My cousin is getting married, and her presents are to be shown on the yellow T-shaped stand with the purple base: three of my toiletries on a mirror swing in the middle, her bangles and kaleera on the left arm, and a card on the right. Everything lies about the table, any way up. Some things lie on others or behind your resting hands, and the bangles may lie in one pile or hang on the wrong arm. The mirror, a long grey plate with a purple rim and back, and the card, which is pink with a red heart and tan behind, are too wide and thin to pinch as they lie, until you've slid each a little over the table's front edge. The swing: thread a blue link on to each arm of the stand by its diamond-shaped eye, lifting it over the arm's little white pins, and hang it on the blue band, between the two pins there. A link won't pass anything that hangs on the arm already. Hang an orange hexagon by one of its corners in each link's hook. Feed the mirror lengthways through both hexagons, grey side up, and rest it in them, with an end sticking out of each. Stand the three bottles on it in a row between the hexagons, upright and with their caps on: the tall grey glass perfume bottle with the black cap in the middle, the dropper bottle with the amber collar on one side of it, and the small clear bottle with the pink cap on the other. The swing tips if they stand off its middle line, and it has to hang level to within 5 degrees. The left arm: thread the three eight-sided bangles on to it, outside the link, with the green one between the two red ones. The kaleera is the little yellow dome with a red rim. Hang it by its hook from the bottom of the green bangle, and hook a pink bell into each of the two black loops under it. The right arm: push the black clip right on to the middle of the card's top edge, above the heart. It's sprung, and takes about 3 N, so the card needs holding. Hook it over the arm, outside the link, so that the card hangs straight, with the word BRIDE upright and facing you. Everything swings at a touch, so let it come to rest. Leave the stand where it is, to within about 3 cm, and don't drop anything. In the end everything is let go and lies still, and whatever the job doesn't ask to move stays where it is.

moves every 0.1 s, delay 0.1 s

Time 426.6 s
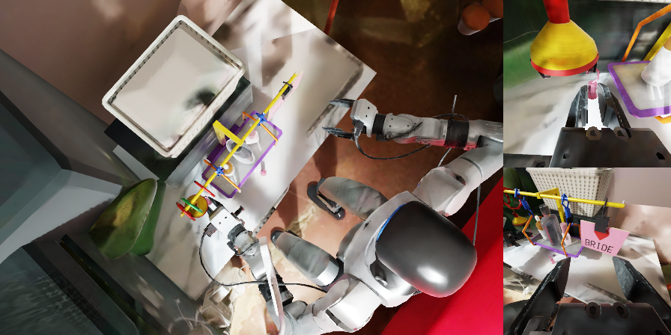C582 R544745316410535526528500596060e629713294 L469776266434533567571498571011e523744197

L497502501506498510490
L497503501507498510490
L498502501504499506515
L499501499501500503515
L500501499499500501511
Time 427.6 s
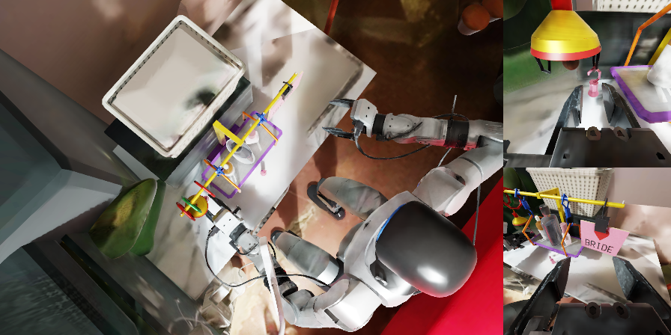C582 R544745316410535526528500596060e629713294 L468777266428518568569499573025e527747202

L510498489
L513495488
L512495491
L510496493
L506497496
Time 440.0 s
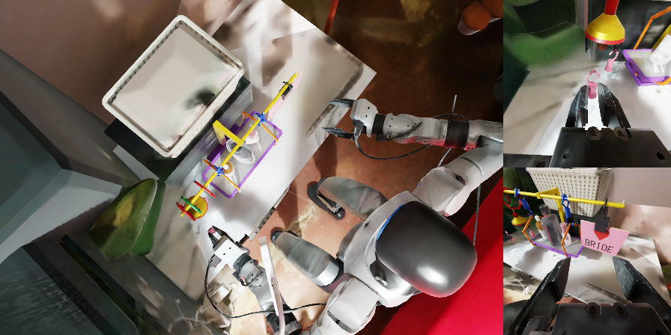C582 R544745316410535526528500596060e629713294 L471774246433538563567497574012e527737182

L471497503499495500490
L477499501499496500490
L481499499499496500490
L485498501
L487498502
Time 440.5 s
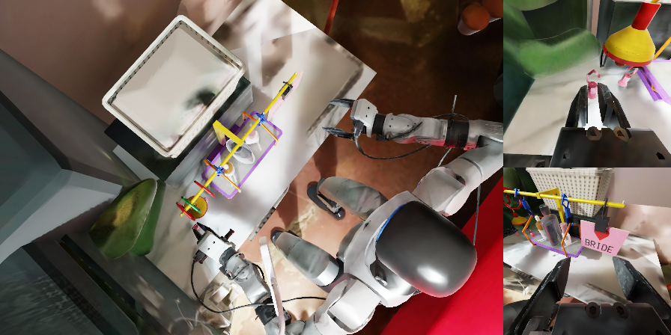C582 R544745316410535526528500596060e629713294 L462774248429539559563498577012e523738187

L488498502
L489498502
L489498502
L489498503
L491498502
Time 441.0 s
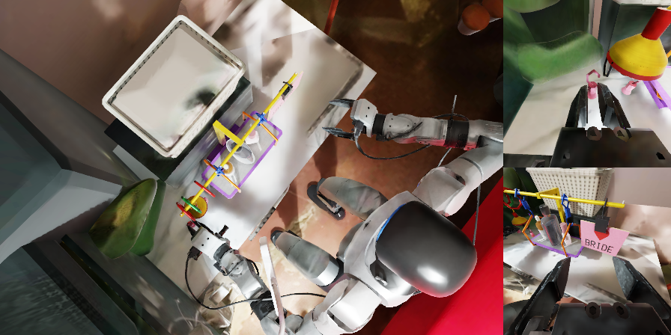C582 R544745316410535526528500596060e629713294 L459773251429539558563498578012e521738190

L494498500
L495497498
L495497498
L495497499
L495496498
L495496499
L495496499
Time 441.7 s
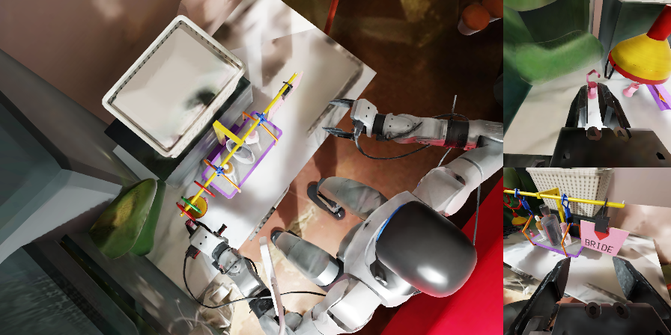C582 R544745316410535526528500596060e629713294 L458774251429540558562498578012e520738191

L495496499
L495496499
L495496499
L495496499
L496496499
L497497499
L498498499
L499498499
L499499499
L499499499
L499499499
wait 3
L500499501
L501500502500499500490
L502500504
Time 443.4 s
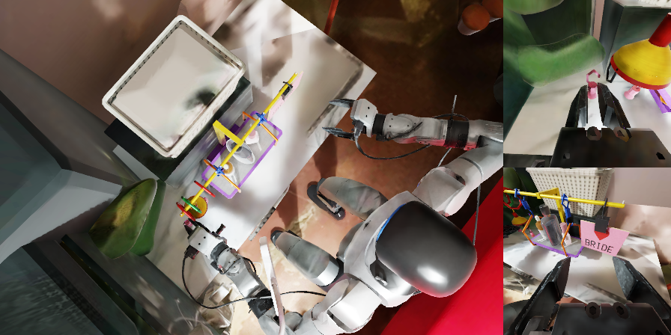C582 R544745316410535526528500596060e629713294 L457773251428539558562498579012e520738191

L503500505499498499490
L504500506
L505500508
L505501508
L506501508
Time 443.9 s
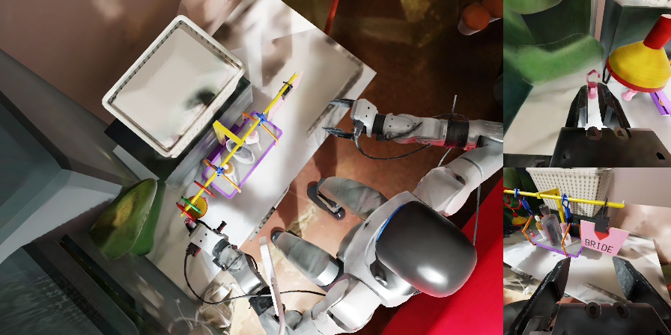C582 R544745316410535526528500596060e629713294 L458773252427540555560498580012e520739192

L506501508
L507501509
L505502507
L504503506
L502505504
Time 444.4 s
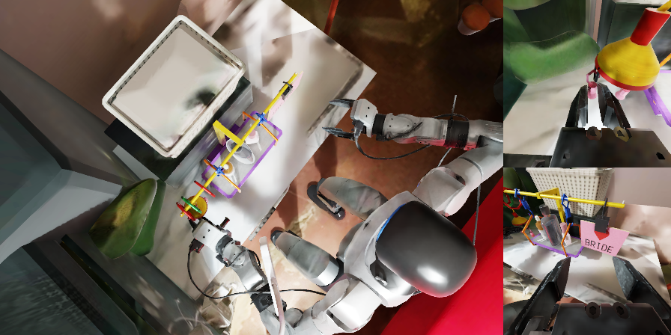C582 R544745316410535526528500596060e629713294 L460774255427541556560497580012e520740193

L500506502
L500504501
L500501502
L501500503
L501500502
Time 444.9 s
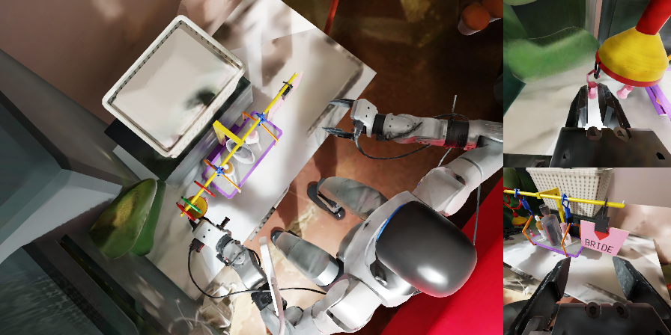C582 R544745316410535526528500596060e629713294 L460775255427541555559497581012e520740194

L502500502
L502500503
L501500503
L501500502
L501500502
L502500502
L501500502
L501499502
L501500502
L502500502
L501500502
L501500502
L501500502
L502500502
L502500502
L501500502
L501500502
L501500502
L501500502
L501500502
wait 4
L500501500502500503490
L499502500504500505490
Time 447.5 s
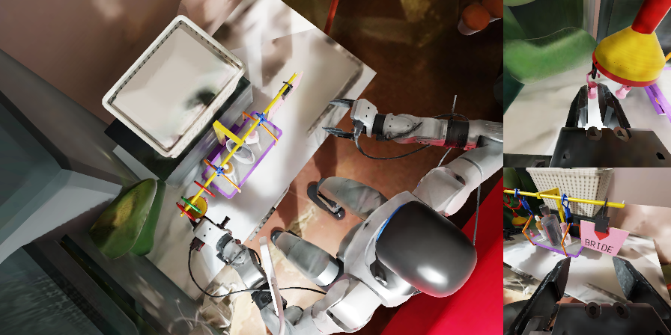C582 R544745316410535526528500596060e629713294 L460775255427540556560498580012e521741194

L498503500505500507490
L498504498505500507490
L500503498503500504516
L500501498501500502516
L501501498500500501512
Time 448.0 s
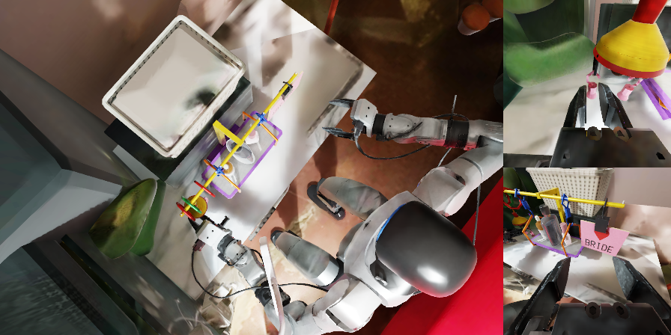C582 R544745316410535526528500596060e629713294 L459776256424530558560497580020e523743196

L501502498
L501502499
L501503499
L501502499
L507500495
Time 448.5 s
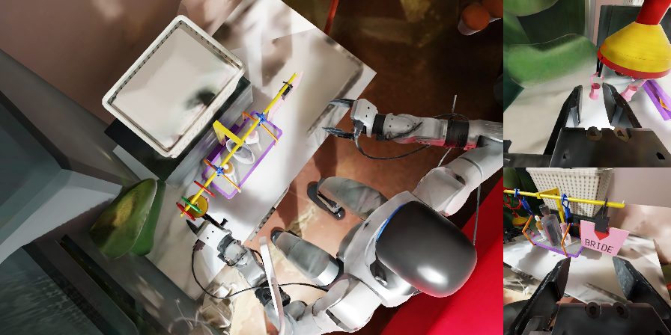C582 R544745316410535526528500596060e629713294 L459776255424529558560498580026e523743196

L513497491
L518494488
L518491487
L518490485502502501500
L518488485503504502500
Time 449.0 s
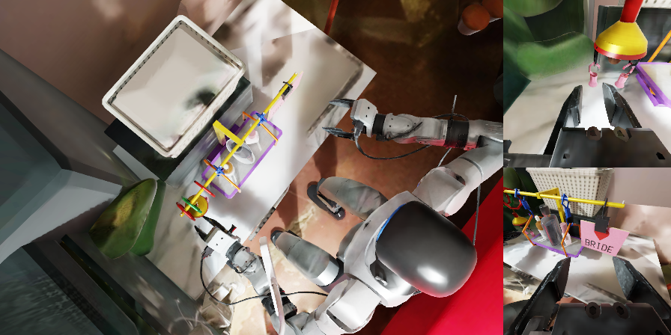C582 R544745316410535526528500596060e629713294 L465775251425530558561499579026e527742189

L521485482505507504500
L523482480506510505500
L523482480506510506500
L519482483506509507500
L516485486505508506500
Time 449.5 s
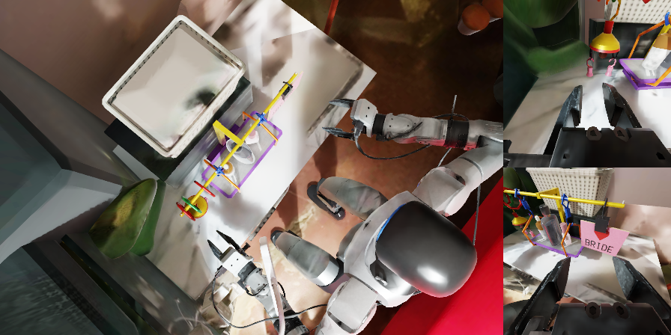C582 R544745316410535526528500596060e629713294 L475770242430523568569498572026e533737179

L509490491503505504500
L507494491502503503500
L508496490501503502500
L508497488501503502500
L507497490500503501500
